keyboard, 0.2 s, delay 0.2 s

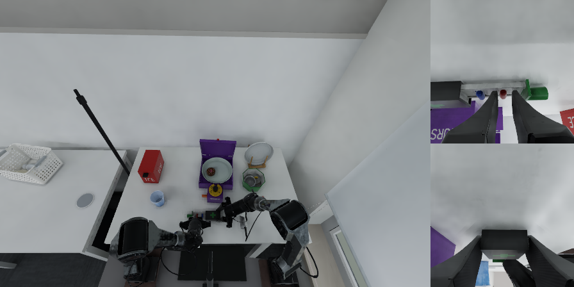R 36 914 315, -64 77 0, 0 1 -100, 46. L -79 910 301, -2 75 66, -100 0 -3, 14. Camera 934, 1 75 66, 100 -2 0

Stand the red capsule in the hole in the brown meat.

R> x4 L> d1 f3 w3 x1
